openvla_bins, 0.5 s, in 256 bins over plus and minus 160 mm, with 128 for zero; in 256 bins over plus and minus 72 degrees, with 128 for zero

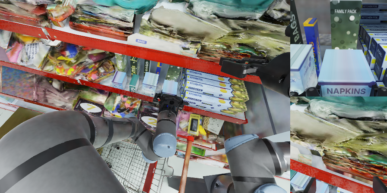R 254 -104 360, -12 -45 88, 99 -9 9, 88. L 121 -19 658, 19 -61 77, 97 21 -7, 66. Camera 655, 5 -51 -86

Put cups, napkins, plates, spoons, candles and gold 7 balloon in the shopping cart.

128 128 128 128 128 128 255 91 184 119 112 120 134 77
